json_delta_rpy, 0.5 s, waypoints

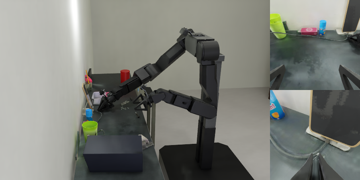R 666 20 12, 73 41 -55, 49 -87 0, 11. L 438 234 128, 92 2 -39, 1 -100 -2, 99. Camera 586 1792 799, -9 -94 -34, -100 9 0

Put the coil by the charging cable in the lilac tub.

{"right": {"position": {"x": 7.0, "y": -1.2, "z": 1.9}, "rotation": {"roll": -0.1, "pitch": -0.1, "yaw": -0.1}}, "left": {"position": {"x": -1.0, "y": 2.0, "z": -1.9}}}
